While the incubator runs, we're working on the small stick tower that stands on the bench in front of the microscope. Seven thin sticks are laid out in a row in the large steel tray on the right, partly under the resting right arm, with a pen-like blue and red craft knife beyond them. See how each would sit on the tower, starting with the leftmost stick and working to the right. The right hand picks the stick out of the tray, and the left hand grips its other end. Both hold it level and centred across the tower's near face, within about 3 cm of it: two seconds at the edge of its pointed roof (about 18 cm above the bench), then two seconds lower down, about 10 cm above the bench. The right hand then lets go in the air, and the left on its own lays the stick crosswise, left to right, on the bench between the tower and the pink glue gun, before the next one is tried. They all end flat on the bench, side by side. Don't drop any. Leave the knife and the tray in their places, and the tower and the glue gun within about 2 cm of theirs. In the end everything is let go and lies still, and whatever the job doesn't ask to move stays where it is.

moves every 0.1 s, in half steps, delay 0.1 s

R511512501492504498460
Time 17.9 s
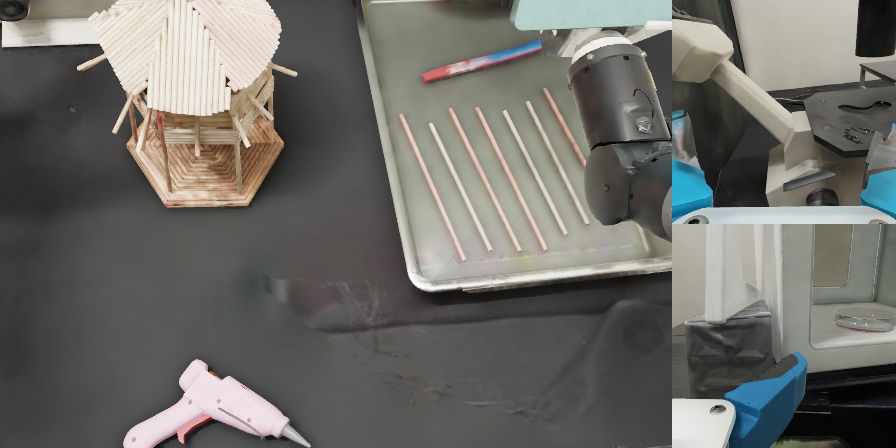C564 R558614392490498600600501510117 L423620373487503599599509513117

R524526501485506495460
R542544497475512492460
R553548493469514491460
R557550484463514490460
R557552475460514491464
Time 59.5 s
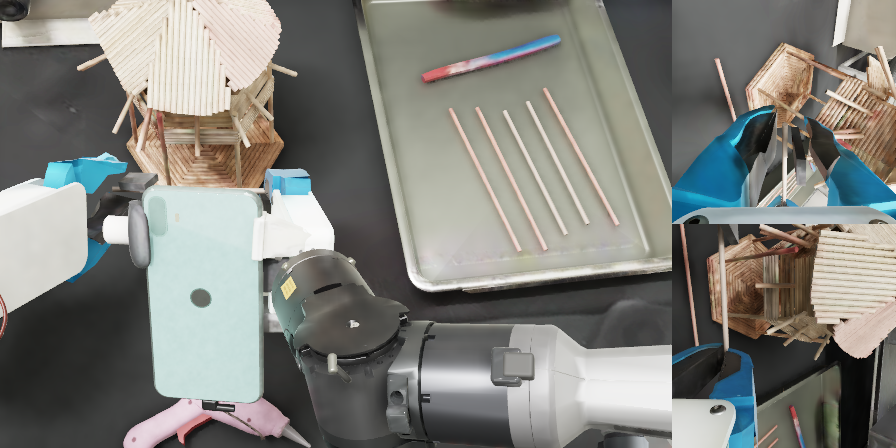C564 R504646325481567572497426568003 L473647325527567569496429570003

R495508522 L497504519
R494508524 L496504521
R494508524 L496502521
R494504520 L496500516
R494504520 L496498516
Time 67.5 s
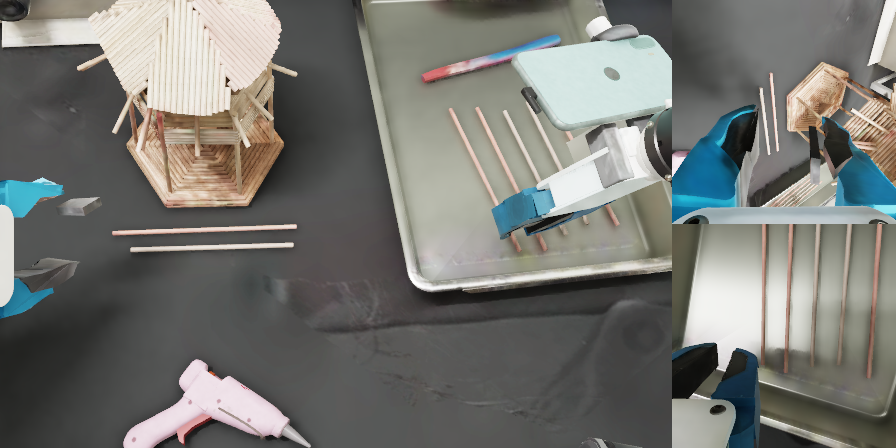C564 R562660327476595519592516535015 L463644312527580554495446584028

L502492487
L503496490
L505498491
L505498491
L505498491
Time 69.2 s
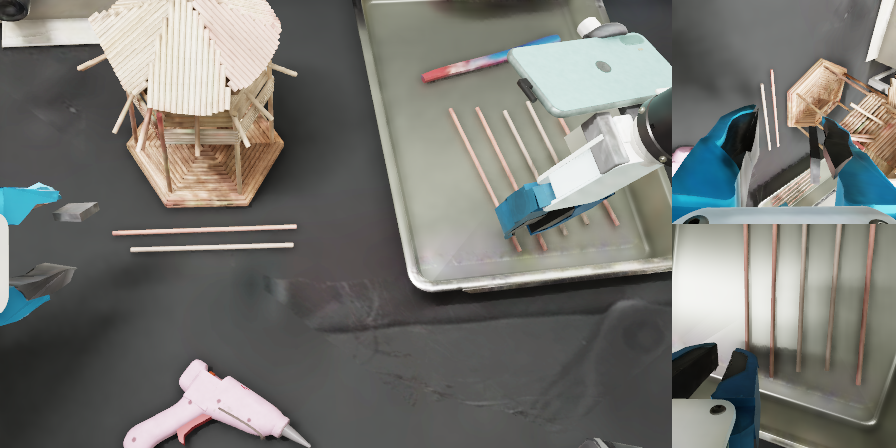C564 R565665329478597511592517535015 L463643310528579554495445583028

R504530505493498496500
R503522504
R504524506
R505526507
R504522505
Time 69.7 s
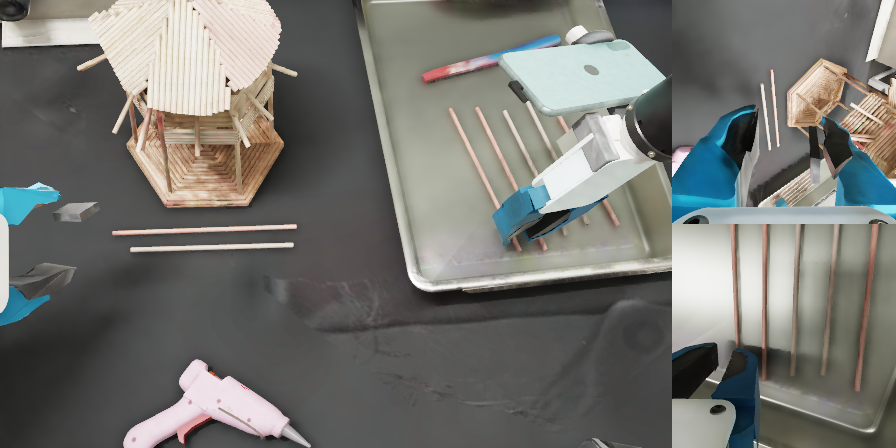C564 R565668329479598506592518535015 L463643310528579554495445583028

R504522505
R503522504
R502522505
R502522505
R502524505
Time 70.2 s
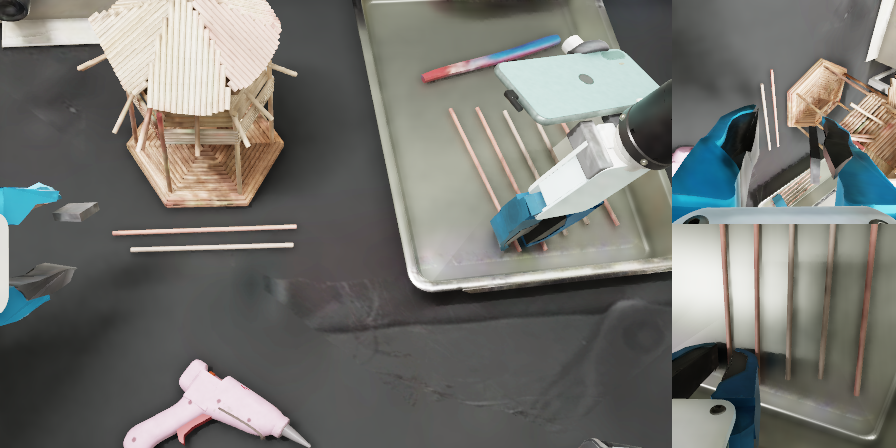C564 R566672329480598506592517534015 L463643310528579554495445583028

R500520504
R500520504501500498490
R500520504499500497490
R499518502
R499516502
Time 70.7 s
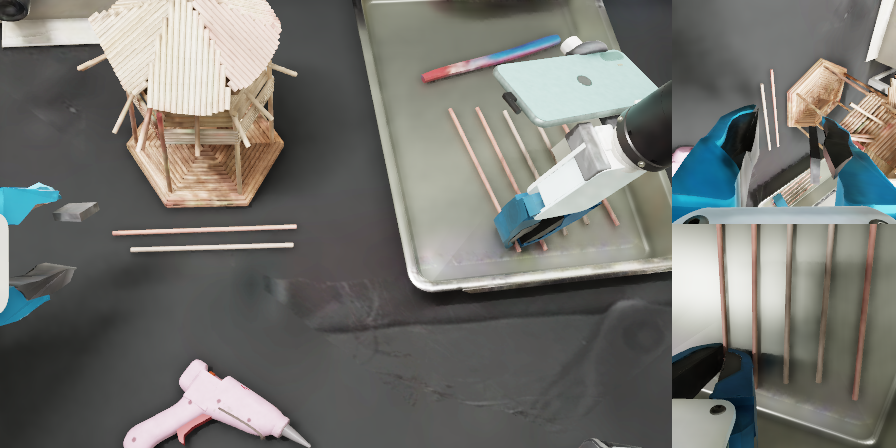C564 R566672329480598507592516535003 L463643310528579554495445583028

R499516502
R499516502
R499516502
R500516500
R500516500
R499516502
R500516500
R500516500
R499516502
R499516502
R501516503
R502516501
R500516500
R500490500500500500500
R500466500502502501500
R497438496513500505500
R495414497524500506500
R493420496527498505500
R477442484521484497500
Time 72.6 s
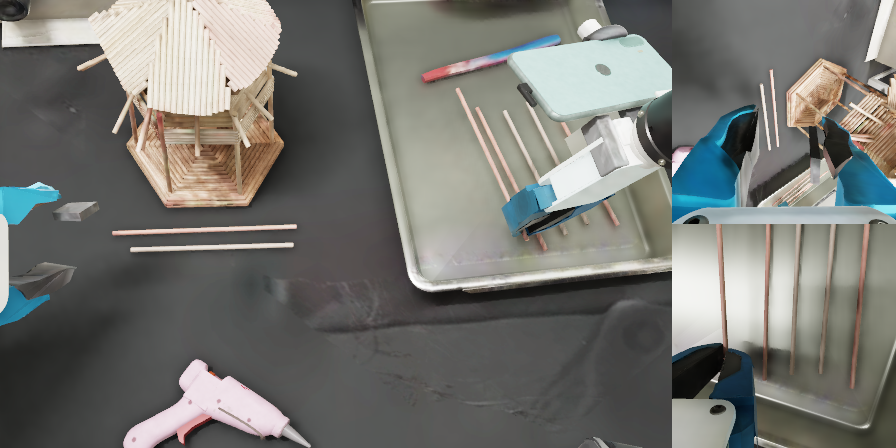C564 R565663330479596516592515536003 L463643310528579554495445583028

R463460472519472489500
R455472470516464481496
R456482471515462479500
R459486475514464476500
R461486480516464477498
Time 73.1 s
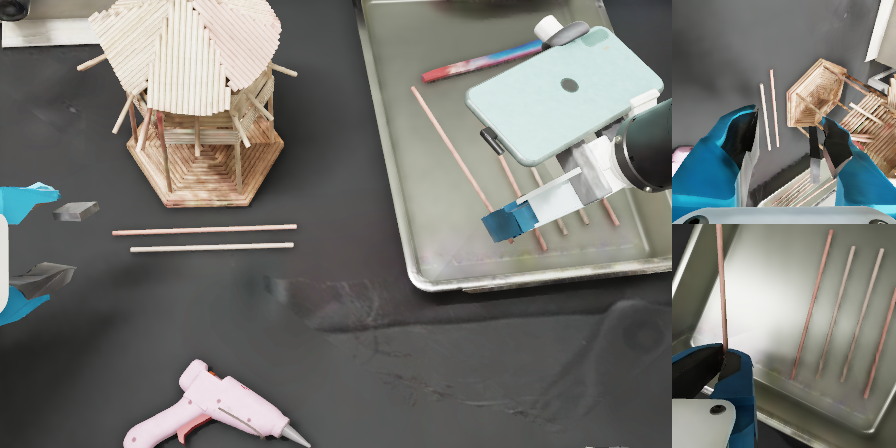C564 R557657324482596522582502557003 L463643310528579554495445583028

R458484485520464479498 L501494503502500501500
R457482487522464480498 L502488505504500500500
R453482483522464482498 L502480510506498501500
R449482481524464483498 L503472513510500503500
R446482482526464484498 L503468515511500501500
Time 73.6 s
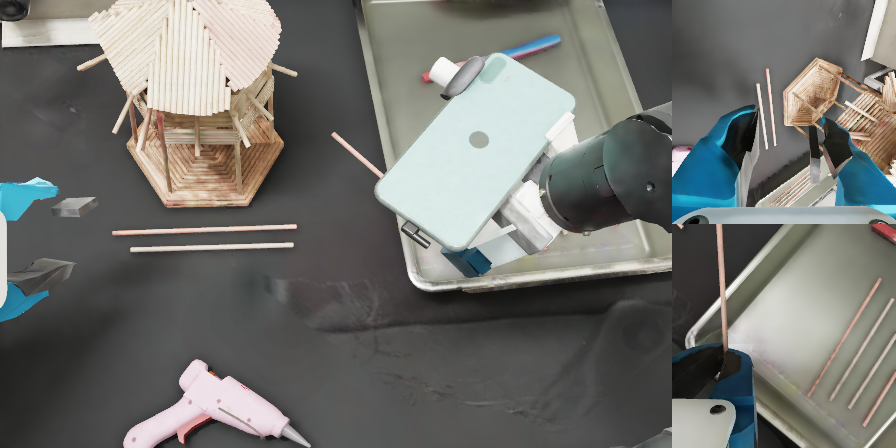C564 R547655317488595528561484578003 L463641311528578556495443582028

R444480483527464487498 L503466517513498502500
R443472493529464488498 L503464517513498502500
R445464503529466488498 L503462520513498502500
R442454517531468487498 L501462521513498502500
R440446525534468486498 L501462521513498502500
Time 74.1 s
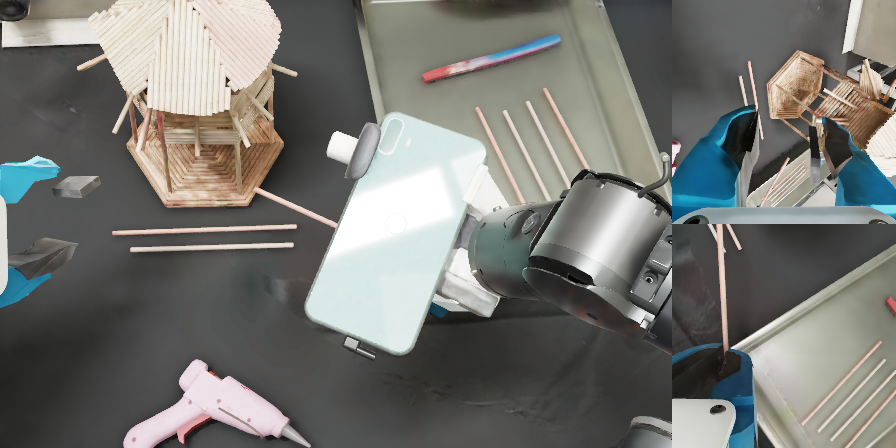C564 R535652313489591541534465587003 L465635313528575560495438579028

R437440531535472484498 L502462519513498502500
R437436535535474484498 L504462518513498502500
R455450531525484490498 L502470514511498501500
R454448528526484493498 L500472513511498501500
R446444526529484492498 L500472513511498501500
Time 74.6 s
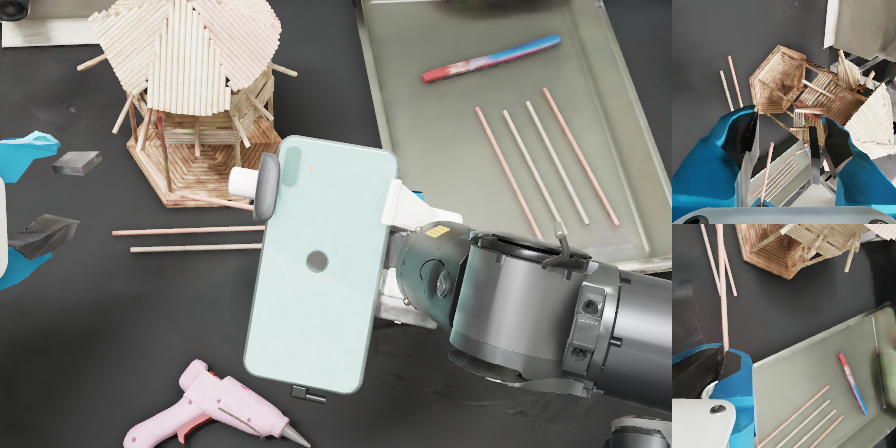C564 R524643317487582555512446583003 L466629315527571565496434575028

R445444524528484494498 L502472514511498501500
R439440527527486496498 L502470514511498501500
R436438528529486497498 L501470516511498501500
R431434530529486497498 L502470514511498501500
R445444542523490498498 L505482525509498500500
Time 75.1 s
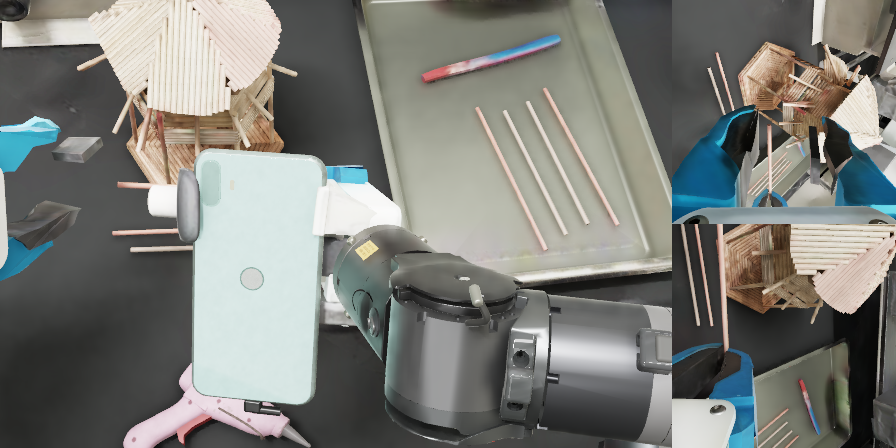C564 R511635320483573566499433574003 L466625316527569568496431572028

R459456553515494501498 L507494535506498501500
R477470545511496501498 L506498532
R485478530508496502498 L509506536
R486482518506496501498 L510514539
R487482512506498501498 L508512533
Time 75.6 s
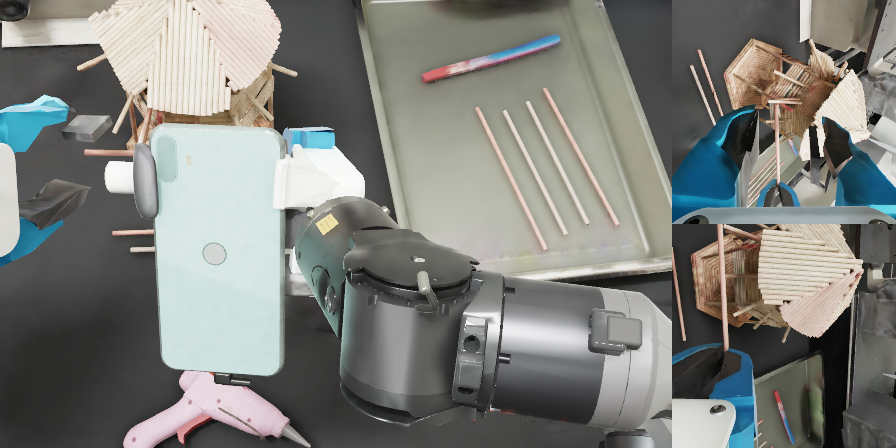C564 R506631326482569570497428569003 L468624320527566570496428569028

R489482512 L507514530
R490482511 L506516528
R494486508 L507516526
R495492504 L506520523
R496496503 L504518518
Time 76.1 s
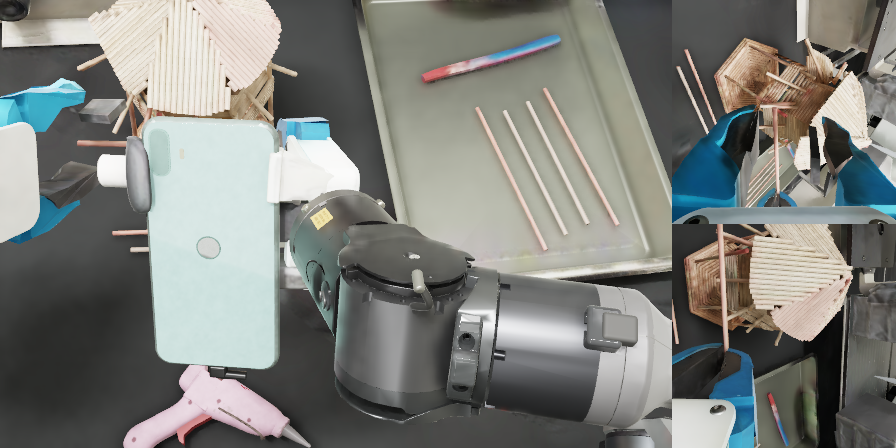C564 R505629327481567572497427568003 L470625325527566570496428569028

L505520516
L505522516
L505522516
L503518513
L502514510
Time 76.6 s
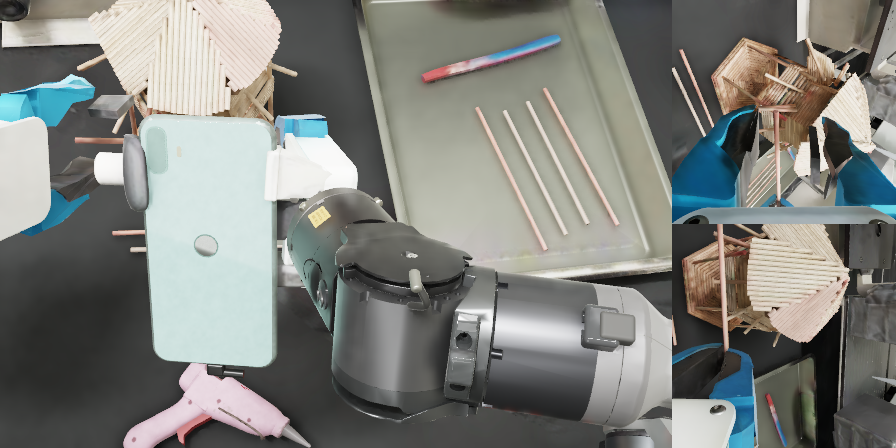C564 R505629328481567572497426567003 L471627327527566570496428569028

L500512509500500500472
L501512507500500500472
L501512507500500500487
R502504496 L499506511
R504504497 L500506509
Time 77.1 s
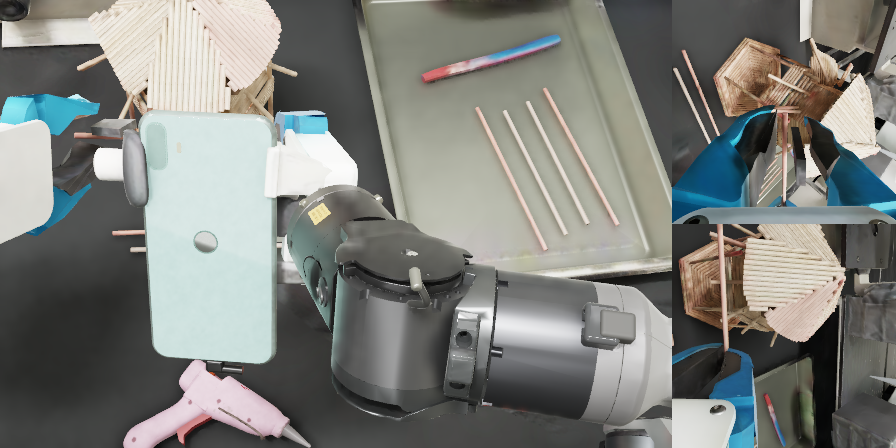C564 R505628328481566573497426567003 L471628327527567570496429570003

R502504496 L498504508
R499502497 L496502507
L497502505
R498502495 L498500504
R498500495 L496500503
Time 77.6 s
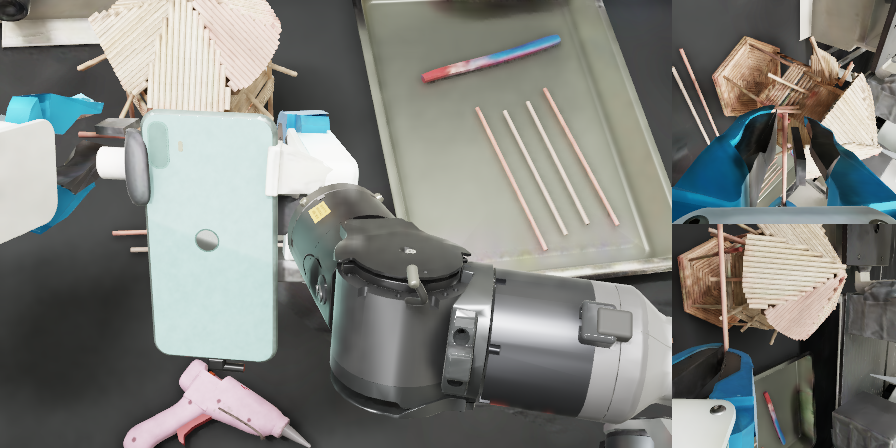C564 R505628328482566573497426567003 L471629327527566570496428570003

R497500496 L496500503
R497500496 L496500503
hold
R497500496
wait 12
R498508499 L498506499
R497518496 L498516499
R497532496 L499528497
R499540497 L499536497
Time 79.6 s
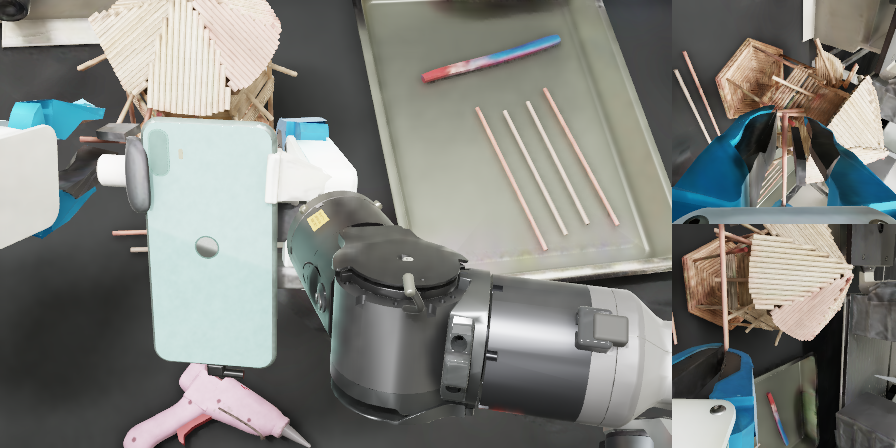C564 R505630327481567572497426568003 L471631327527567569496429570003

R498544499 L499538497
R499544502 L500536496
R498546504 L500534496
R500546504 L501536494
R502548505 L501536494
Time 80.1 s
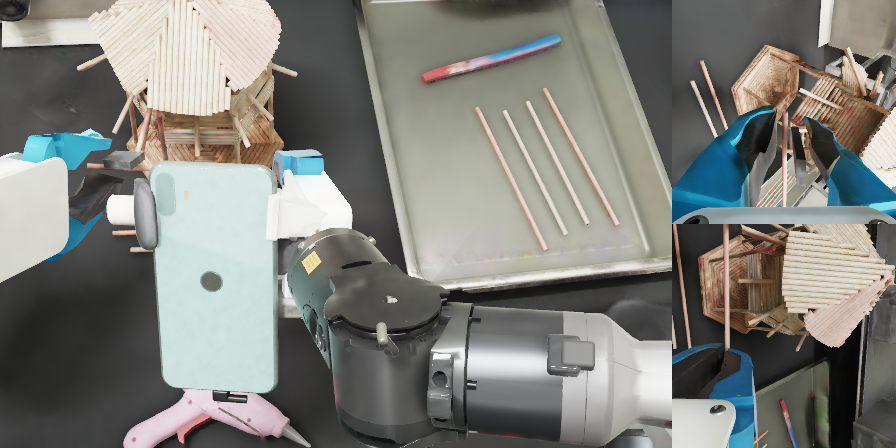C564 R505639325480567571496427568003 L471641326527567569497429570003

R502546505 L503532495
R503534508 L502520496
R503522520 L504510506
R504516527 L504504513
R504514531 L504502518
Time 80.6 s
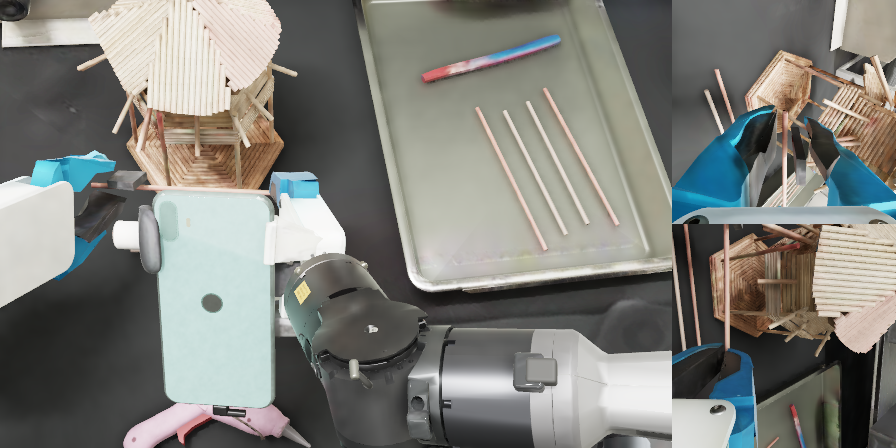C564 R505645325480567572497427568003 L471647326526567570497428570003

R502514532 L503500517
R502510528 L503498513
R503510529 L504496513
R505508530 L506496514
R505508530 L506494514
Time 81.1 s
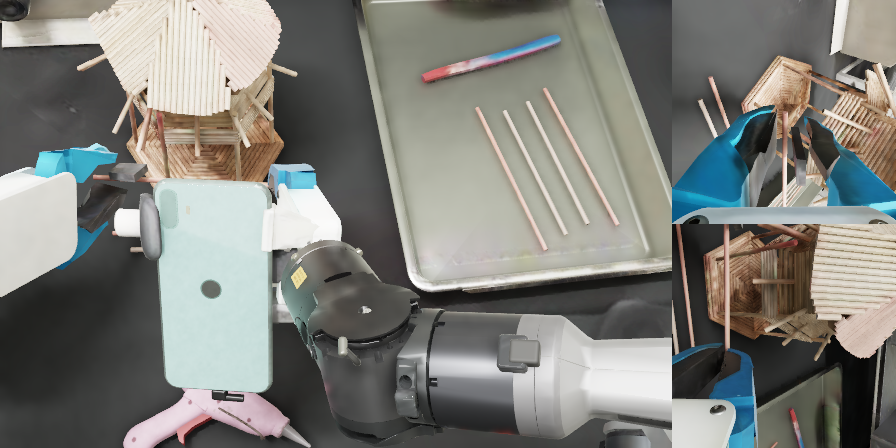C564 R504647328480567571497427568003 L470649329526567570497428570003

R505506525 L506492510
R505504521 L506490505
R506502519 L508488502
R507502517 L506488501
R507502517 L509488500
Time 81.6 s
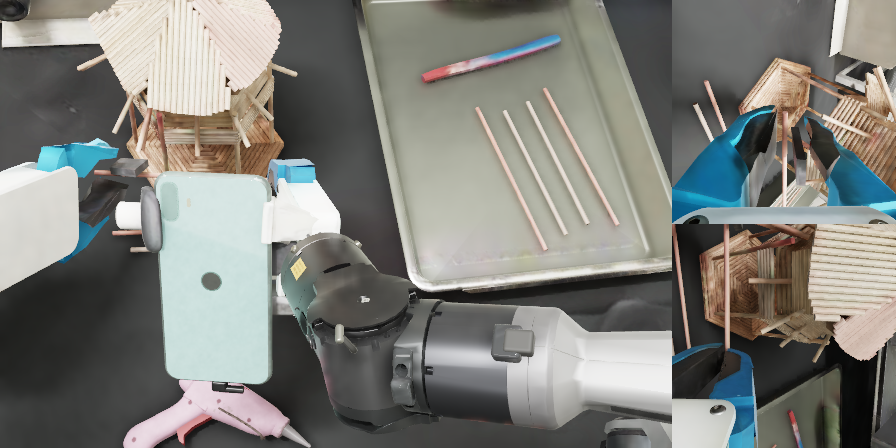C564 R504648329480567571497427568003 L470650330526567570497428570003

R506504514 L509490500
R506504510 L510492498
R507504508 L508492497
R508504506 L509494496
R509506505 L509494496
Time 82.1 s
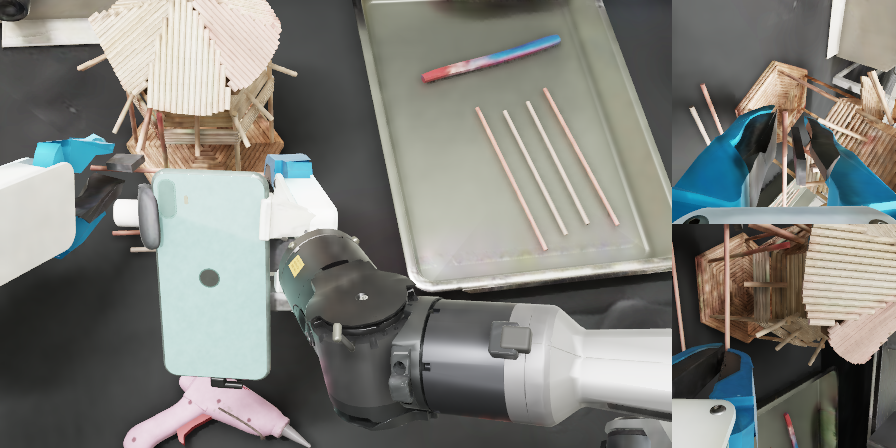C564 R503647330479566572496426567002 L469649331526566570497428569003

R509506505 L509496496
R508506502 L509496496
R506504501 L507496495
R504504500 L506496496
R503504499 L506498496
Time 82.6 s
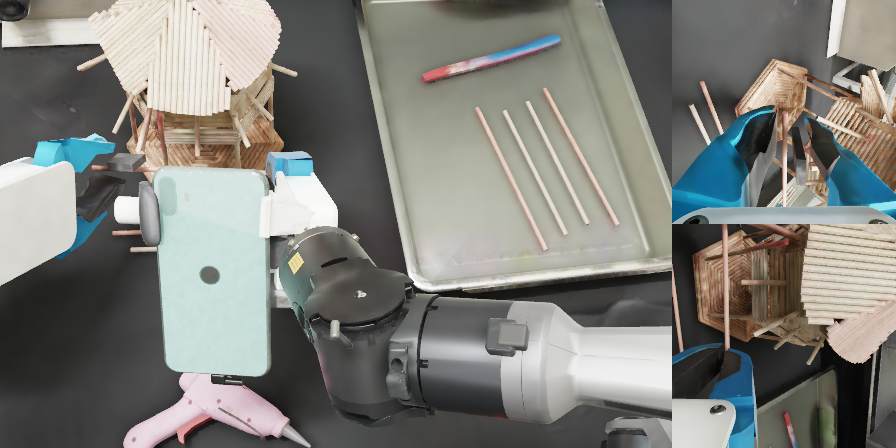C564 R504648331480566572496426567002 L470649331526566570496428569003

L504498497
L504498497
L504498497
L503498499
L503498499
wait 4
R499500497500498500514
R499500497500498500514
R498500499500500500509
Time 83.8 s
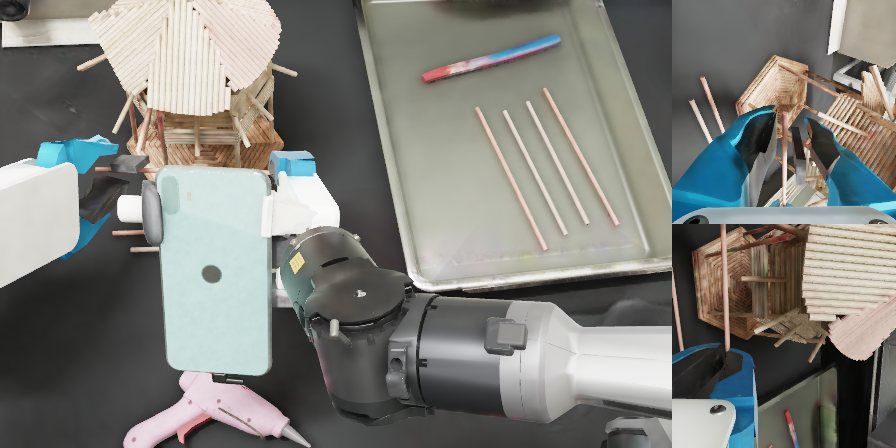C564 R505649331481566572496426567010 L471649330528566570496428570003

R496494500 L489506503
R496492500 L487506504
R493492501 L487506504
R507478486 L488506505
R522464471 L489504503
R552462468496502503500 L496512495495500502498
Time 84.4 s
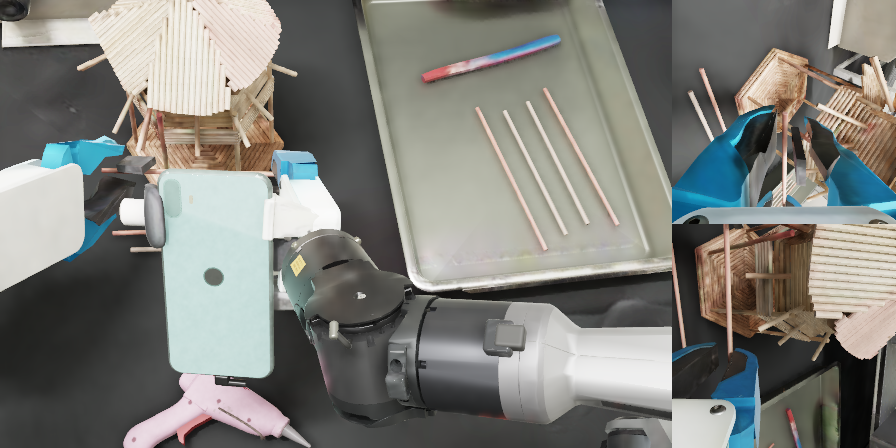C564 R505648330481567572497426568015 L472648330528566570496428570003

R576468474495506502500 L500520487488500501498
R590476483494510499500 L506528476484504501498
R589488496487520503500 L513552448468506502498
R588498507481530506500 L516572425456506502498
R577504512478534511500 L510580415447504502498
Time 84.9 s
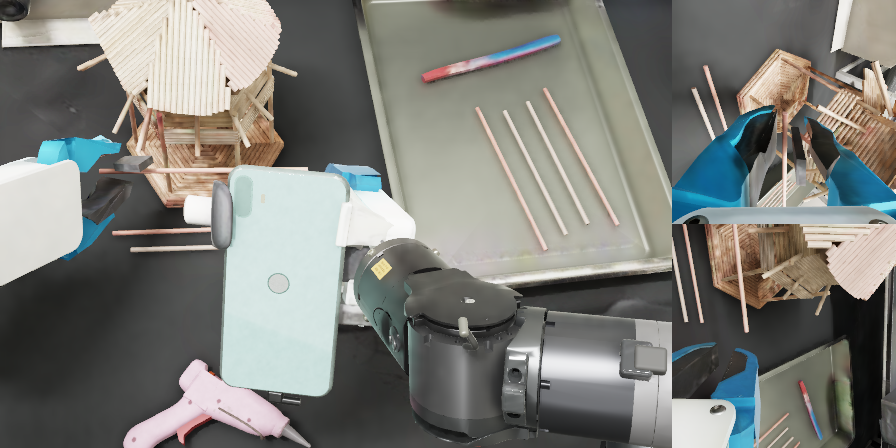C564 R518644325483571568505432573015 L472649328528570566493433574003

R566504511477536515500 L504582412444502505498
R554498512477536519500 L503580428443502507498
R550494512477534522500 L500578442444500509498
R550494512480534521500 L501576458454502510498
R548494511480534521500 L502574465466504510498
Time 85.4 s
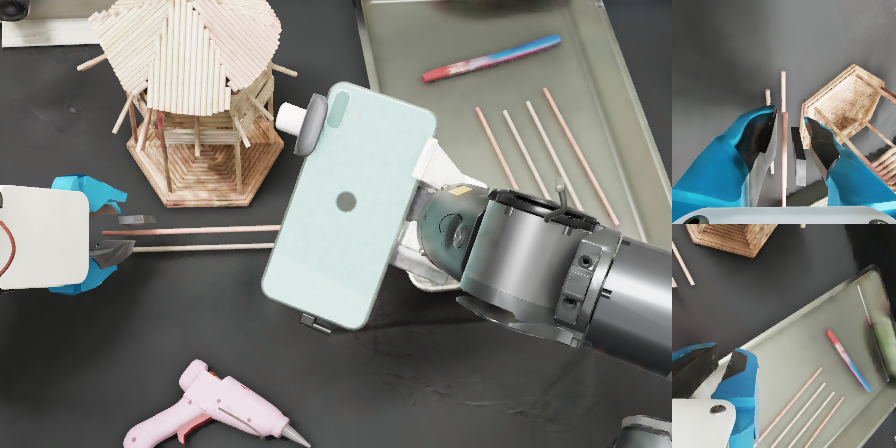C564 R532647326493582557533448579015 L472660319525588541491460591003

R548494511479534523500 L502564470478506507498
R551494510479534523500 L501552471487506504498
R555496508479532523500 L501542476491506504498
R558498505480532521500 L503538477491506504498
R562500502482532522500 L504534475492508503498
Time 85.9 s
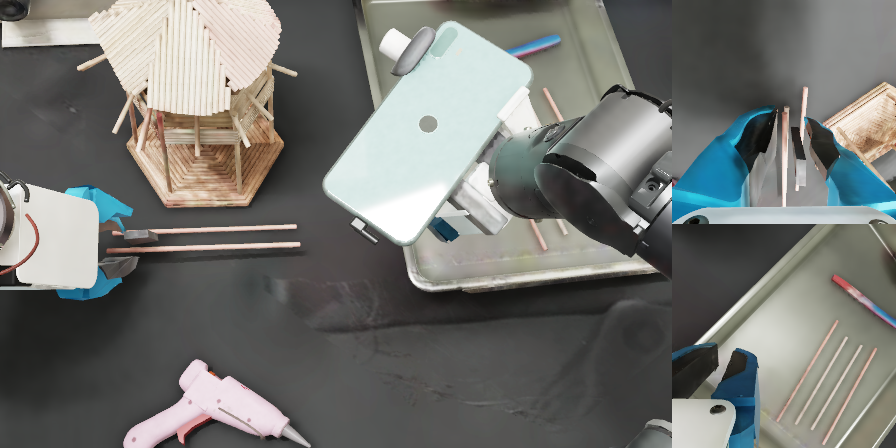C564 R543649328494590543560469573015 L472667318523591534490467594003

R563502500479532523500 L502530474492508503498
R561510500479532523500 L502528474492508503514
R559514499479532523500 L502526474492506503509
R558524496477532522500 L502524474492506503500
R557530493476532521500 L504524475490506502500
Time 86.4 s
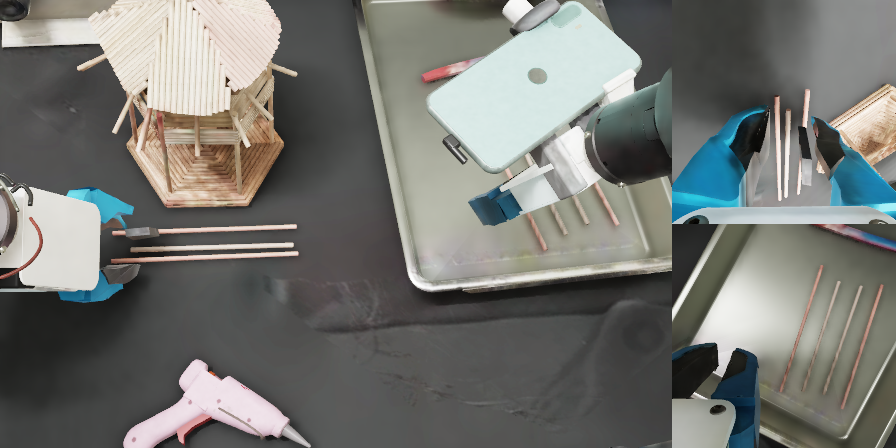C564 R557652329489594531581490558015 L472669318522591534491467594012

R554532491477530524500 L504508479492506503500
R552532491478530525500 L504488484495506502500
R539524493484524523500 L496456487500504500500
R527516491488520519500 L485428490508504497500
R513508491492510512500 L486434493508502497500
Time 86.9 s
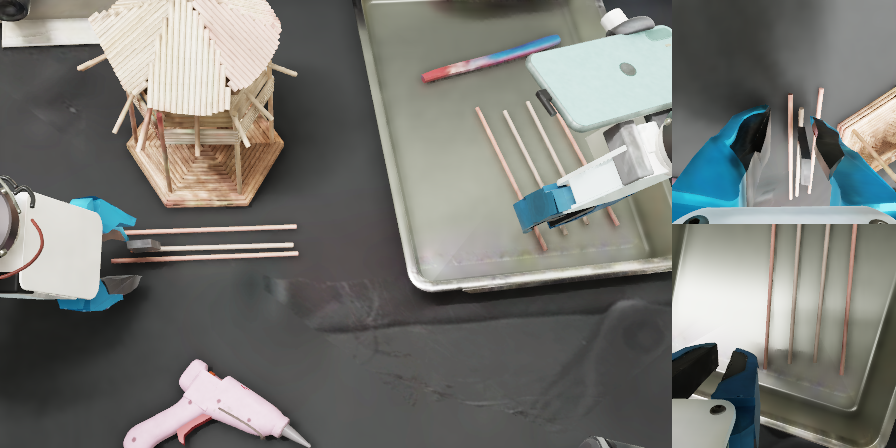C564 R568659329480596522592511537015 L472667315523592531493470595012

R503502490495504506500 L478430491515502497517
R498500490 L473430486519502494517
R497498492 L477438488518502496508
R496498494 L480448481517502497500
R496498494 L484456478514502498500
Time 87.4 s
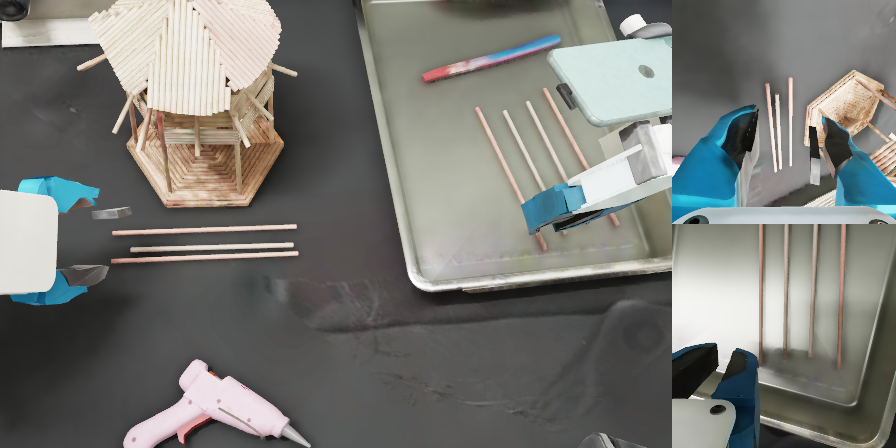C564 R569660328478595521593515533015 L467654315526587541493459591028

R498498495 L486460479514502498500
L487466482513502497500
L490472484510502498500
L496482487507502499500
L497484487505502498500
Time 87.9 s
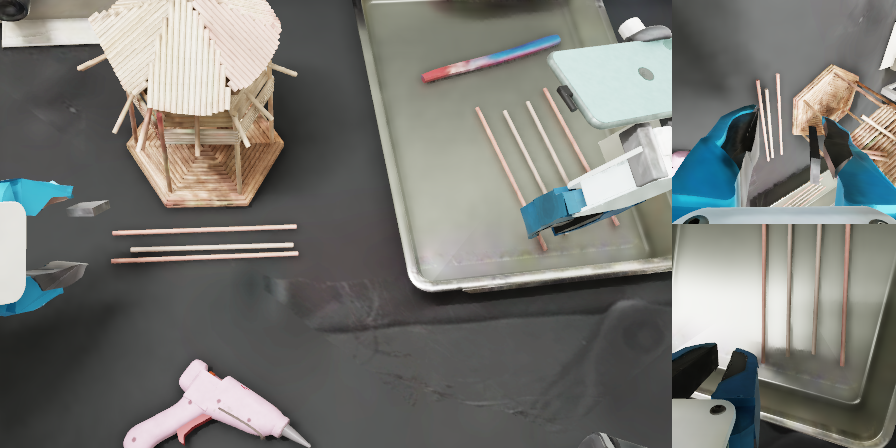C564 R569660327477595519593516533015 L464647313527583550494450586028

L496484487507502499500
L496482487507502499500
L497480485507502499500
L498482486507502499500
L500486487
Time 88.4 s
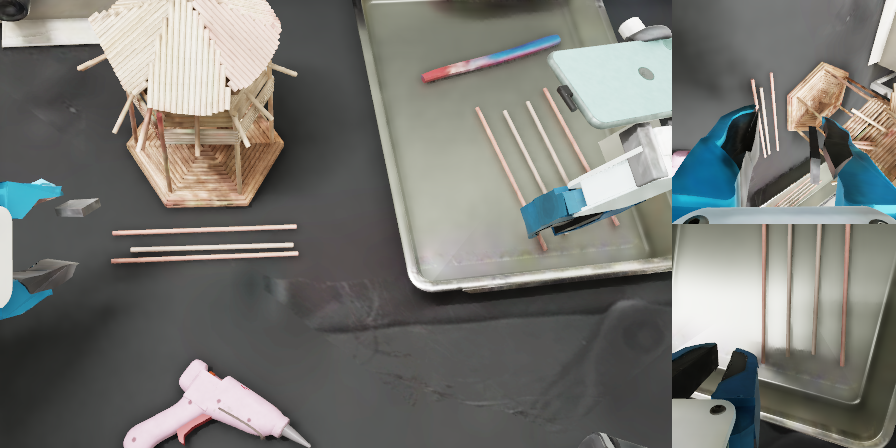C564 R569659327477595519593516533015 L463644312527580554495446584028

L501492489
L503496490
L503498490
L503498490
L502496492
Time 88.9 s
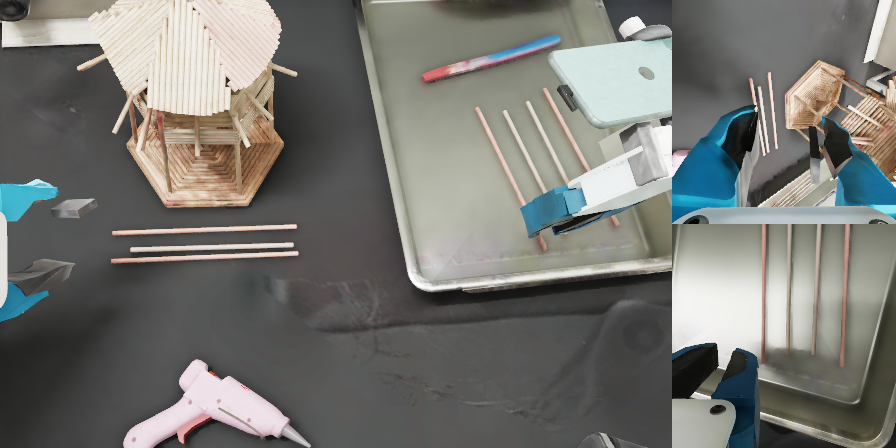C564 R569659328477595519593516533015 L463643311528579555495444583028

L503498495
L502498496
hold
hold
hold
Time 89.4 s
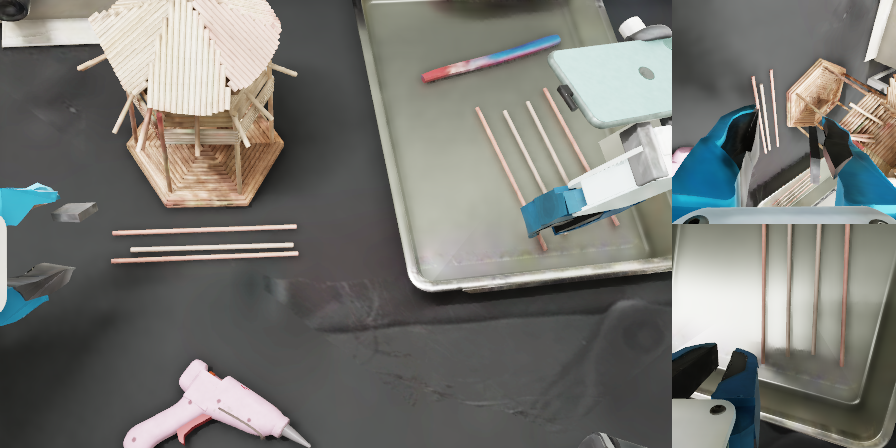C564 R569659328477595519593516533015 L463643310528579555495444583028

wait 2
R507510508496498498500
R515520514490498497500
R522536518483498494500
R526546515479496492500
R520536506484498492500
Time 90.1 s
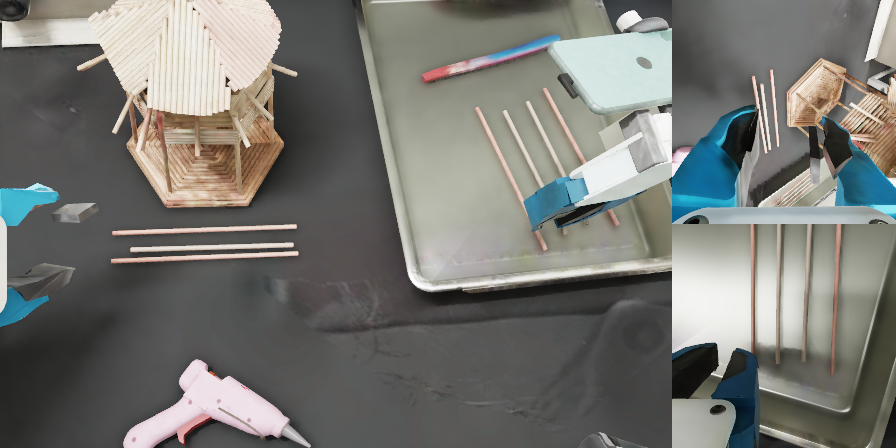C564 R571662331478596515593516533015 L463643310528579555495444583028

R511534501488498494500
R505534498491498495500
R504528500495500497500
R504526502
R504526502
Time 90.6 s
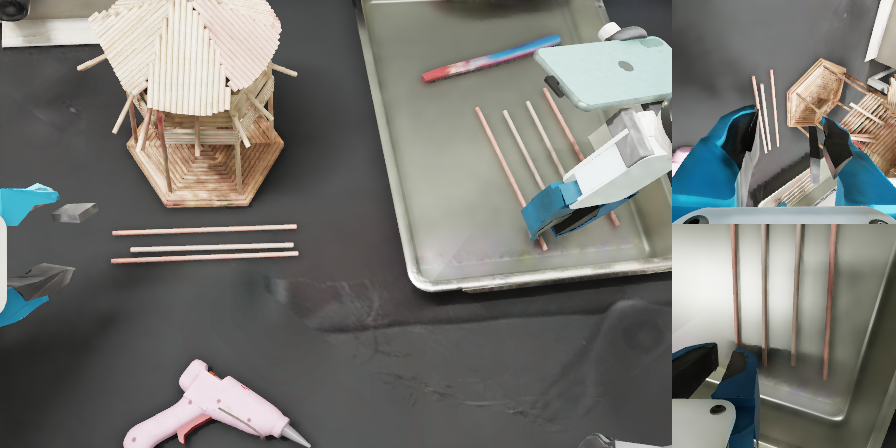C564 R573668331479598507593517534015 L463643310528579555495444583028

R503524499
R500526496
R500526496
R500526496
R500526496
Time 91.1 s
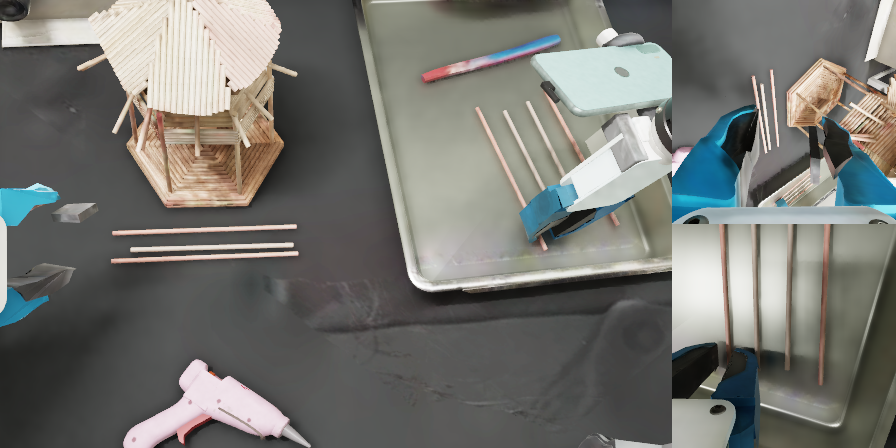C564 R573671331480598507593516532015 L463643310528579555495444583028

R497526496
R497522496
R497520496498498499491
R497520496498498499491
R496518494
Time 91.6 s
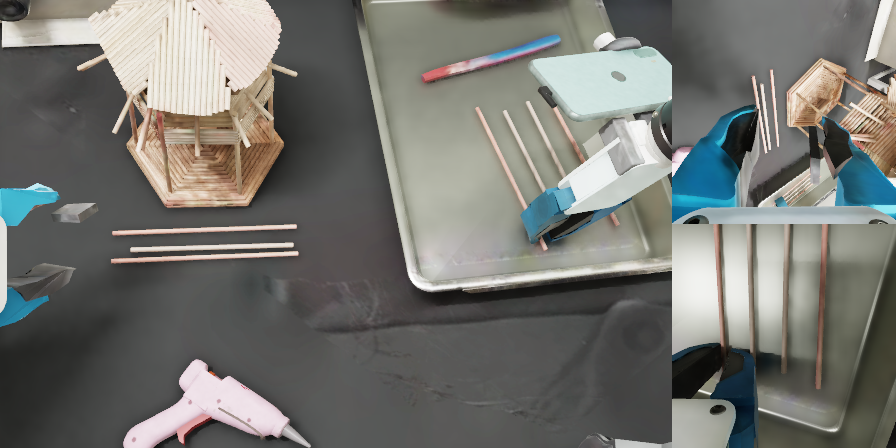C564 R573672331480598508593516533006 L463643310528579555495444583028

R496518494
R496516494
R498516495
R498516495
R498516495
R498516495
R498516495
R498516495
R498516495
R498516495
R498516495
R498516495
R498516495
R498516495
R498490495500500500500
R498464495502500501500
R492438489512498504500
R489412490524498506500
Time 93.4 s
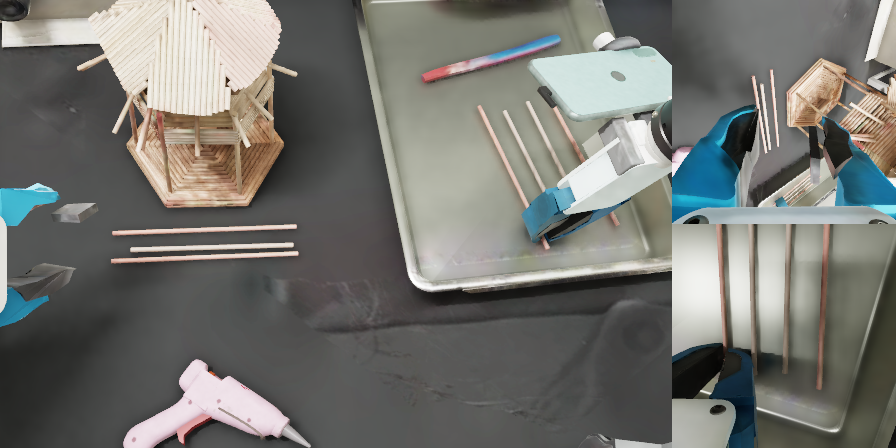C564 R573671331480598509593516533004 L463643310528579555495444583028

R489416490526498506500
R470436480521484497500
R449454472517472489500
R438468468514464482496
R439476469513462480500
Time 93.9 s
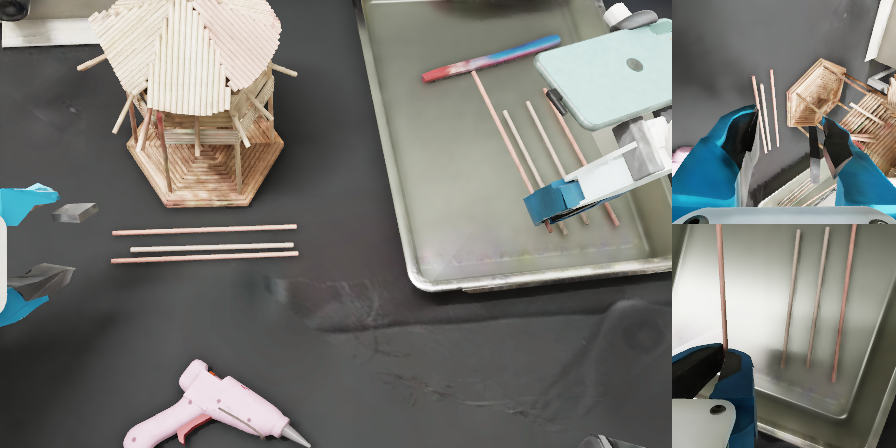C564 R567657329479595522589508546003 L463643310528579555495444583028

R446482470512462477500
R448482474514462476500
R447482477518464478500 L501494503
R446482479519464480498 L502490505504500502500
R444482478521464481498 L503482508506500501500
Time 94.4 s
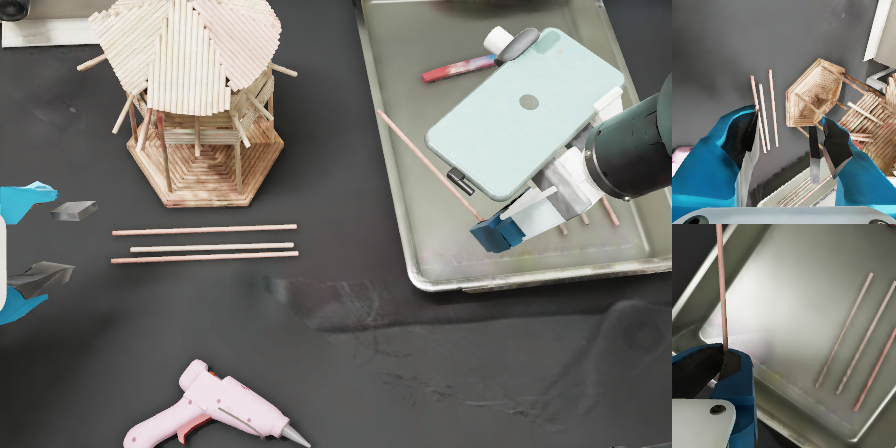C564 R554655322487596524570492571003 L463642311528579555495444583028

R442482477522464484498 L503476511508498502500
R439482478525464486498 L502470514510500503500
R438480480525464486498 L503466517512498504500
R440474490527464487498 L502464519512500504500
R442468500529466488498 L502464519513498502500
